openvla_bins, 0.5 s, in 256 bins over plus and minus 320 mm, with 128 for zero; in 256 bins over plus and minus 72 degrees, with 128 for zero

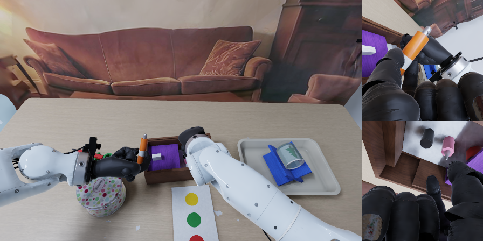R 24 109 742, -39 58 72, -16 73 -67, 26, tips 8 -130 189, 6 -165 191, -6 -136 119, 4 -134 105, 26 -135 103. L -115 98 622, 27 -17 95, 94 23 -23, 15, tips 21 139 188, 21 166 184, -1 143 106, 14 142 90, 39 133 86. Camera 686, -1 -69 -73

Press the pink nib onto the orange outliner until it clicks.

128 140 141 128 128 128 78 128 128 128 128 128 128 128 128 128 128 128 128 128 128 128 128 128 128 128 128 128 0 128 128 128 128 128 128 128 128 128 128 128 128 128 128 128
